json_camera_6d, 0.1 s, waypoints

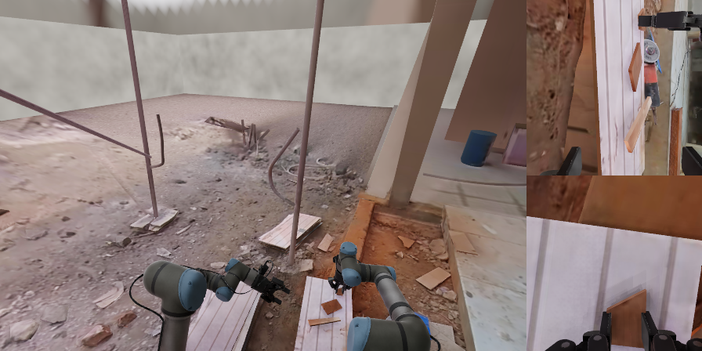R 400 606 1411, 1 86 52, 99 5 -10, 28. L 108 591 1300, 88 48 -5, 40 -78 -48, 87. Camera 1238, 0 -92 -40
{"right": {"position": [0.400, 0.606, 1.411], "rotation": [0.114, -0.515, 0.850, 0.993, 0.048, -0.105], "gripper": 0.028}, "left": {"position": [0.108, 0.591, 1.300], "rotation": [0.266, -0.400, 0.877, 0.403, -0.781, -0.478], "gripper": 0.087}}

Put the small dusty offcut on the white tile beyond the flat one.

{"right": {"position": [0.400, 0.611, 1.414], "rotation": [0.105, -0.515, 0.851, 0.994, 0.043, -0.097], "gripper": 0.050}, "left": {"position": [0.108, 0.592, 1.300], "rotation": [0.264, -0.399, 0.878, 0.403, -0.782, -0.476], "gripper": 0.088}}
